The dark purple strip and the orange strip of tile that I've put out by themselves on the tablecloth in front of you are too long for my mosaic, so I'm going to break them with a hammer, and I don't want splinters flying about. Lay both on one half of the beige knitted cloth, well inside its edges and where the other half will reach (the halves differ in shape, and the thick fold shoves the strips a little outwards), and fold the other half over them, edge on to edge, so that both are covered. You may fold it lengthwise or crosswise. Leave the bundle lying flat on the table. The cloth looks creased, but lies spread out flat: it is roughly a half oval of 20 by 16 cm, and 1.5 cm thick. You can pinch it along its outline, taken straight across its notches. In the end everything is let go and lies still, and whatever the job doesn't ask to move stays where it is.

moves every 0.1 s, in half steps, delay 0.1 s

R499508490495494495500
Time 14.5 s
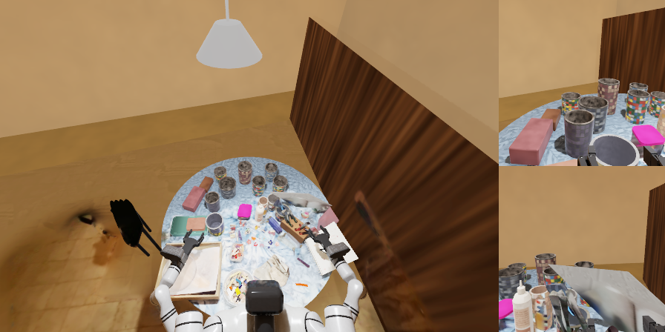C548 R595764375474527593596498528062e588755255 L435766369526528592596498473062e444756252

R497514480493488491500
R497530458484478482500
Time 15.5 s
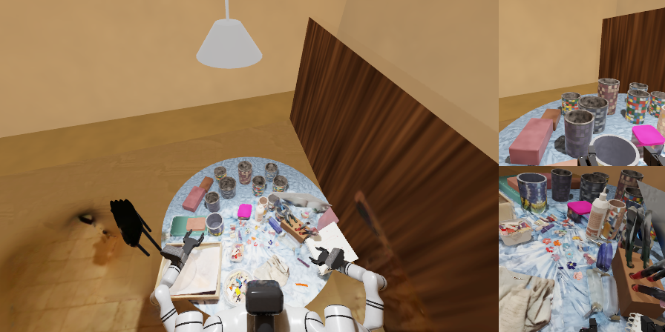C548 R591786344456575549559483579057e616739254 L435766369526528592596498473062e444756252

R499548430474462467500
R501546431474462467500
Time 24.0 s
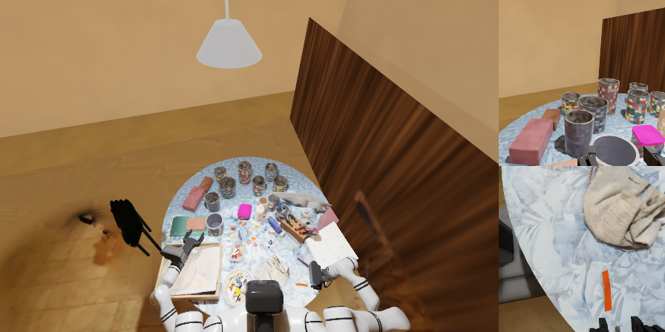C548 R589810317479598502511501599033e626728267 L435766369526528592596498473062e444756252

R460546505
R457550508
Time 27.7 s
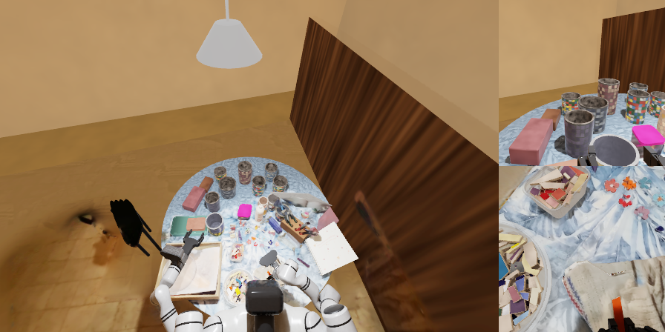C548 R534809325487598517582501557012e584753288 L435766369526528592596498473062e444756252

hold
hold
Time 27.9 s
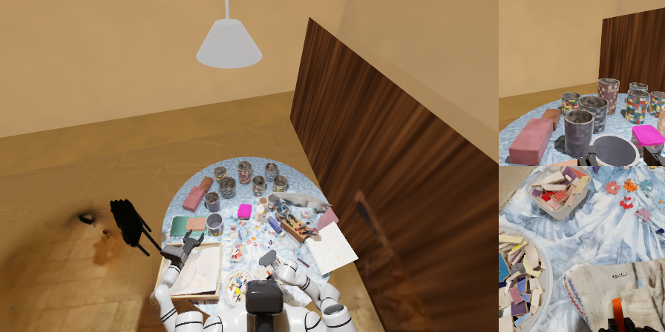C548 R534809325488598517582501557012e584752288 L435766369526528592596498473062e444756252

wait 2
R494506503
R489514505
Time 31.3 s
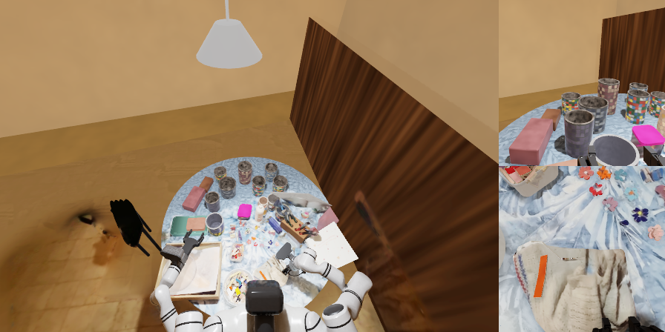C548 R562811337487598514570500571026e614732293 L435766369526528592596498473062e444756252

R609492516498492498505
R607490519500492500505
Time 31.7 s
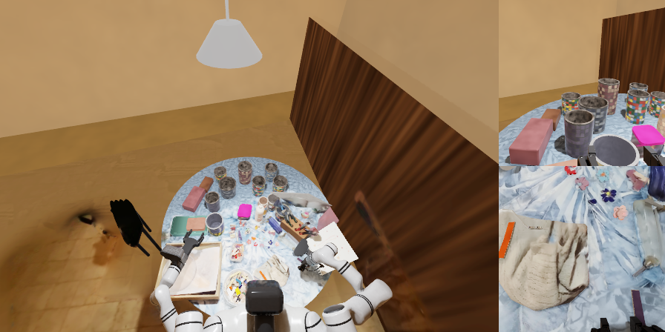C548 R584809341486598512564500577031e624724287 L435766369526528592596498473062e444756252

R570492511498494498500
R545494508500498500500
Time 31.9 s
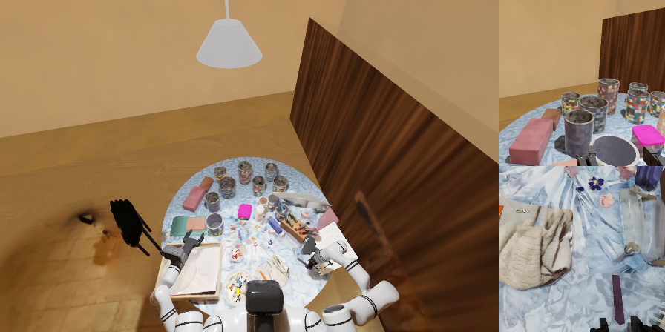C548 R592809342487599511562500578032e626722286 L435766369526528592596498473062e444756252

R518498502
R508500501
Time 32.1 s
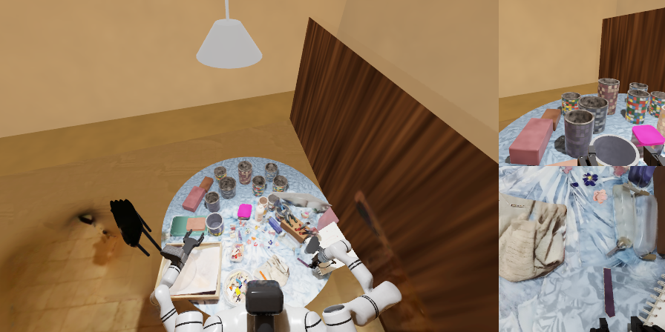C548 R595808342486598511562500579032e626721285 L435766369526528592596498473062e444756252

hold
hold
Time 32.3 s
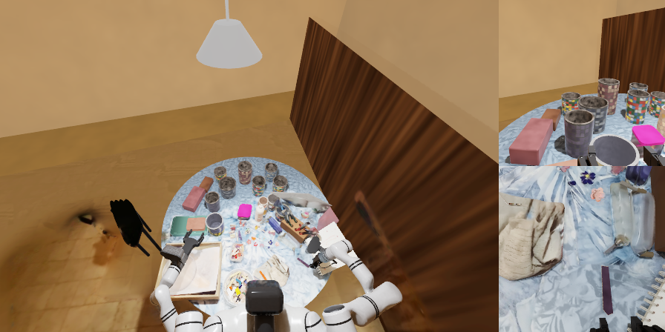C548 R595808342486598510562500579032e626721285 L435766369526528592596498473062e444756252

hold
R494508503
R489516507
R480534515
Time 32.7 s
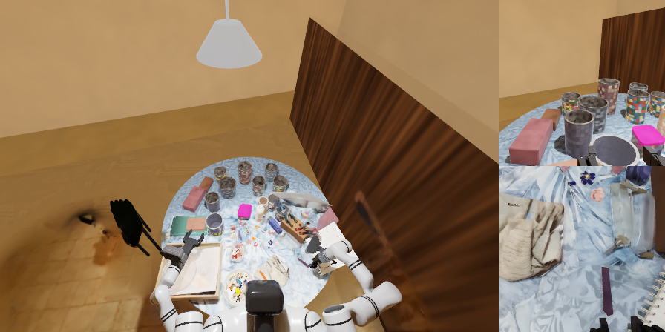C548 R594810343486598510562501579032e625722286 L435766369526528592596498473062e444756252

R471548522
R467552522
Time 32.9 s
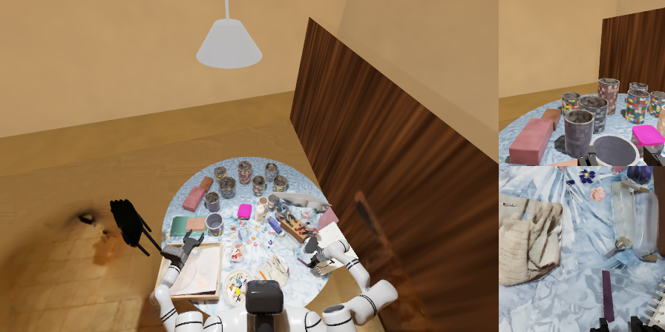C548 R592815345486599510562500578032e623724288 L435766369526528592596498473062e444756252

R467550522
R476538515
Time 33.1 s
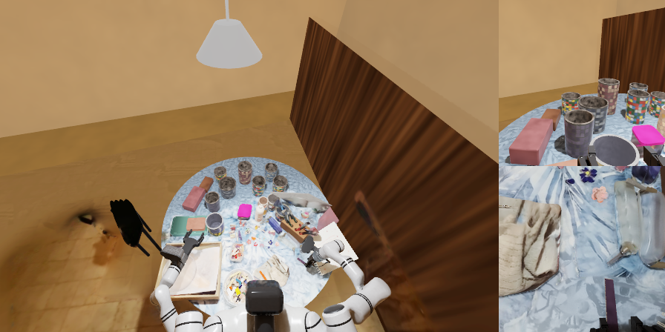C548 R589820347486598511562500578032e620727290 L435766369526528592596498473062e444756252

R483528508
R492522503
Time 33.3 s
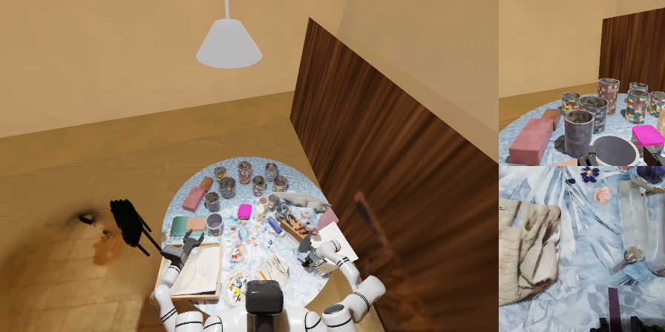C548 R587823348486598511562500579032e618729291 L435766369526528592596498473062e444756252

R496518501
R498512500
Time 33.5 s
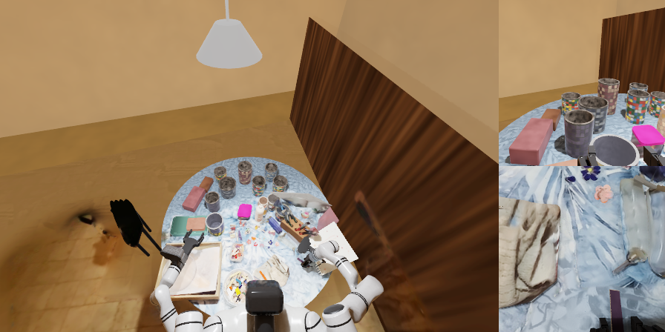C548 R587825348486598511562500579032e617730292 L435766369526528592596498473062e444756252

R498508500
R498504500
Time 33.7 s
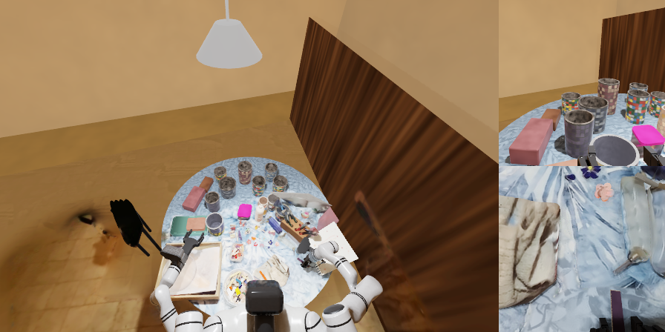C548 R587826348486598511562500579032e617730292 L435766369526528592596498473062e444756252

hold
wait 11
R500504500500498498484
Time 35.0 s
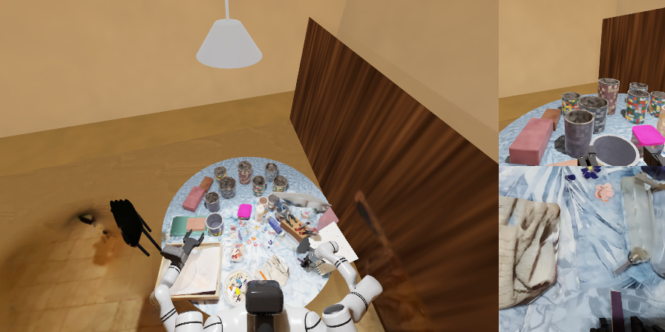C548 R587826348486598511562500579032e617731292 L435766369526528592596498473062e444756252

R500506500500498498484
R498506498500500500474
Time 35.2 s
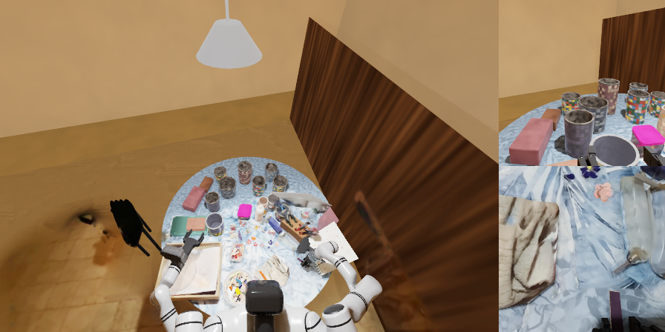C548 R587826349486598511561500579019e617731292 L435766369526528592596498473062e444756252

R498504498500500500482
R500504498500500500487
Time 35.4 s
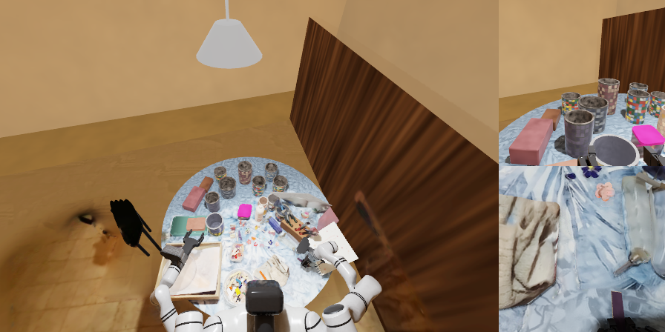C548 R587826349486598511561500579014e616731292 L435766369526528592596498473062e444756252

R500504498500500500487
R500502498500500500487
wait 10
R502494498
R501486496
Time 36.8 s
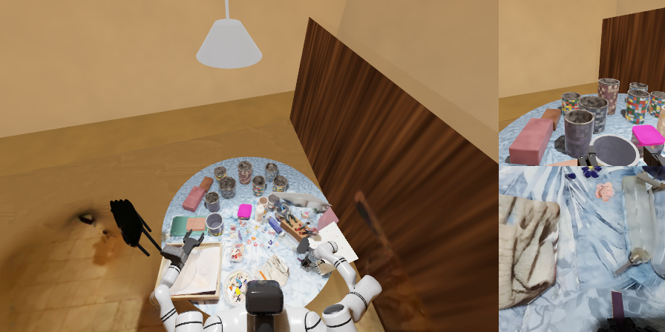C548 R586826349486598511561500579014e617731292 L435766369526528592596498473062e444756252

R499468492
R496456488500504500490
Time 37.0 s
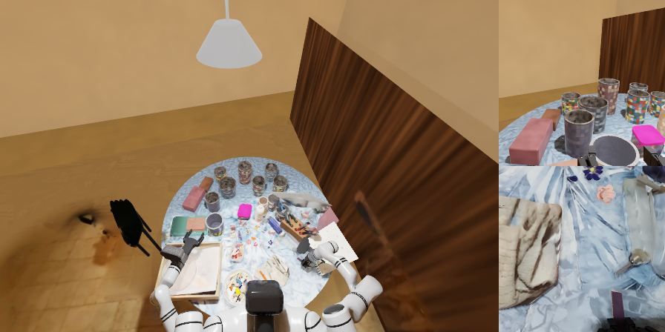C548 R586823348486598511561500579014e618730291 L435766369526528592596498473062e444756252

R471460479500508500490
R450470468498512498490
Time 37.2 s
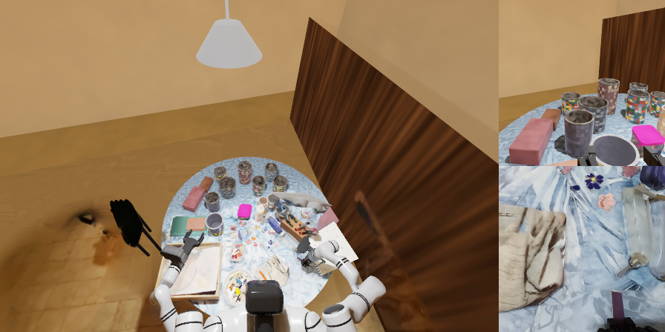C548 R583818346486598512564500577014e619729291 L435766369526528592596498473062e444756252

R426478461498512498490
R416482460500512498490
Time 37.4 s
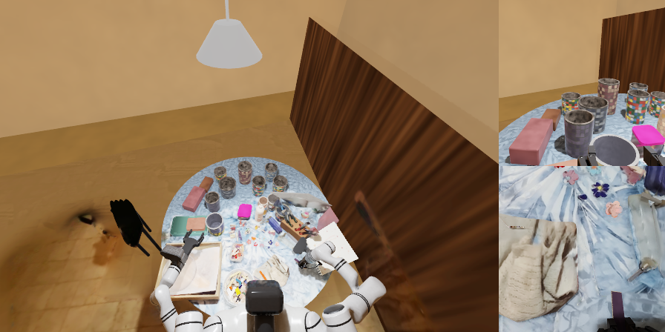C548 R576816342487599511569501573014e618730291 L435766369526528592596498473062e444756252

R406482462502510500490
R409484463502512500490
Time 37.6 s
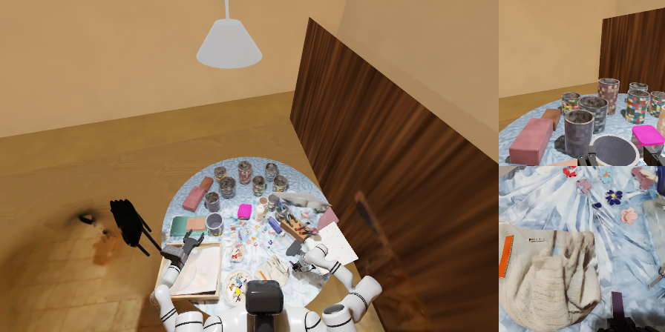C548 R566814338488598512572500569014e615733292 L435766369526528592596498473062e444756252

R409484463500514500490
R407482464500512500490e430544521
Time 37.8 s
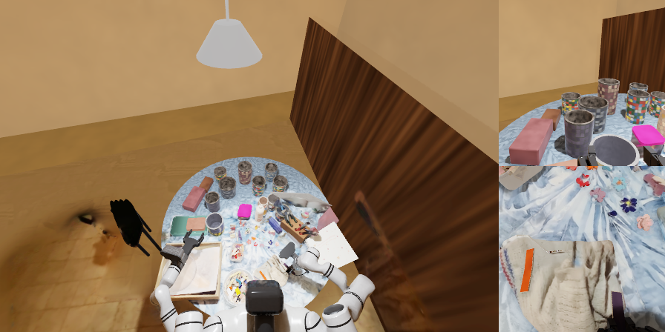C548 R557813334489599513577500564014e609737294 L435766369526528592596498473062e444756252

R409482465502510500490e424542518
R411484463500512500490
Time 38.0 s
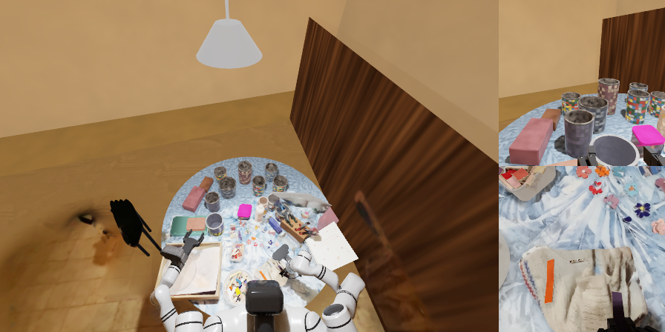C548 R548811330490599514580500560014e602740296 L435766369526528592596498473062e444756252

R436488476500508500490
R458490485
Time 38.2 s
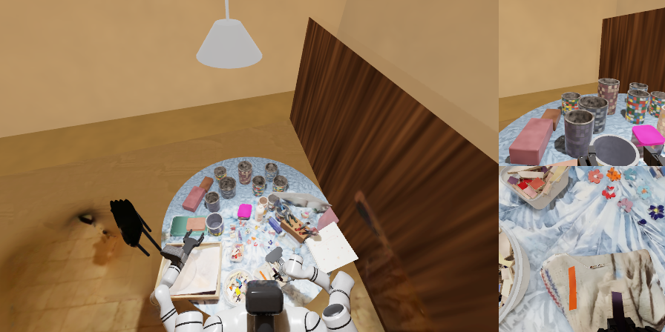C548 R540810327490599514582501557014e596743298 L435766369526528592596498473062e444756252

R485494494
R494498499
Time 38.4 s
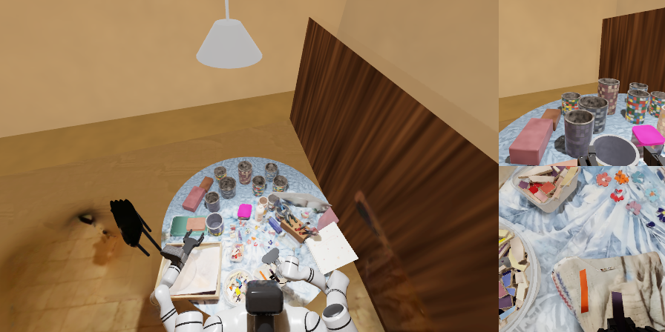C548 R538809326490599514582500558014e594744298 L435766369526528592596498473062e444756252

hold
hold
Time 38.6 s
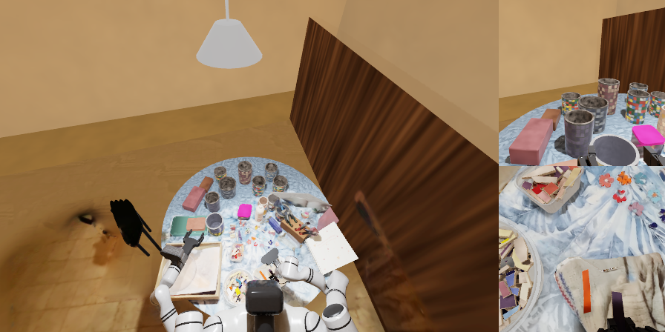C548 R538809326490599514582500557014e593744299 L435766369526528592596498473062e444756252

hold
R495504505
R489510505
R475524509
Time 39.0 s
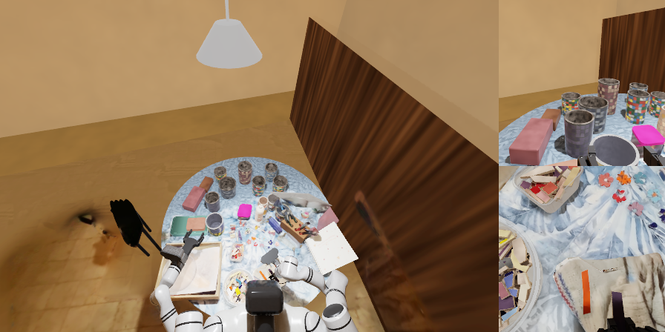C548 R538810326491599514582500557014e592744299 L435766369526528592596498473062e444756252

R464536515
R461536513
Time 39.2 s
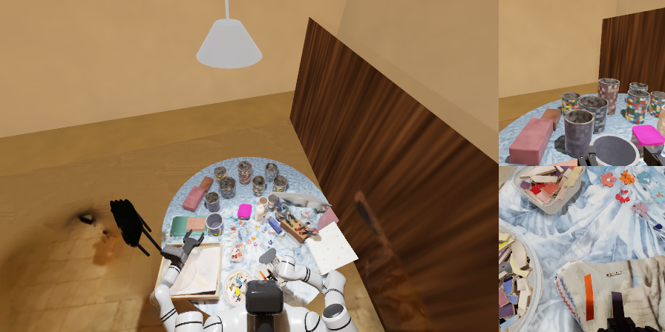C548 R535814328491599514582500557014e590745299 L435766369526528592596498473062e444756252

R465534511
R479528507e493494511
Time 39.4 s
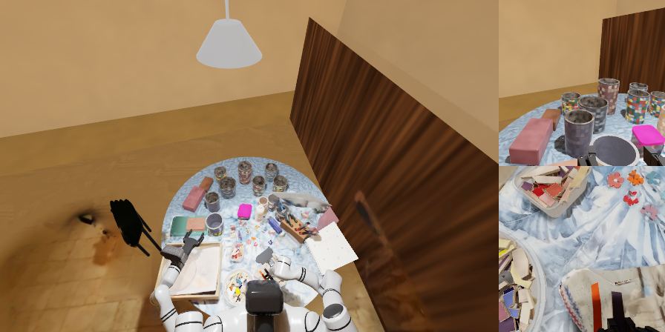C548 R531818329491599514582500557014e587745300 L435766369526528592596498473062e444756252

R488520504e504490512
R499510504
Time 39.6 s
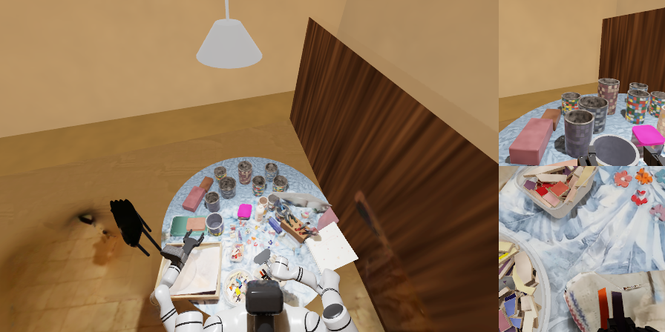C548 R530820329490599514582500557014e587745300 L435766369526528592596498473062e444756252

R501506504
R500504502500500500514
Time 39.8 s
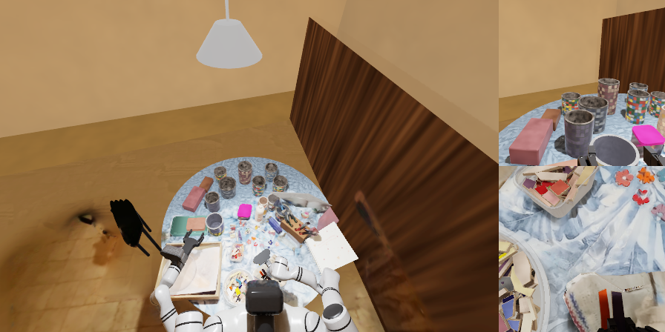C548 R530821329490599514582500557014e587745301 L435766369526528592596498473062e444756252

R500502502500500500508
R500500502500500500505
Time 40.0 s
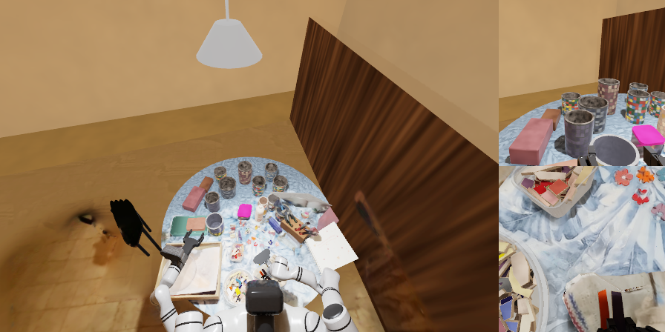C548 R530821329490599514582500557022e587745301 L435766369526528592596498473062e444756252

hold
hold
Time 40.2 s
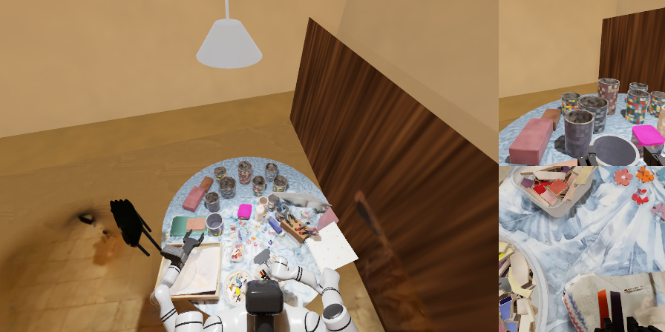C548 R530821330490599514582500557021e587744301 L435766369526528592596498473062e444756252

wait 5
R500490500
R500482500
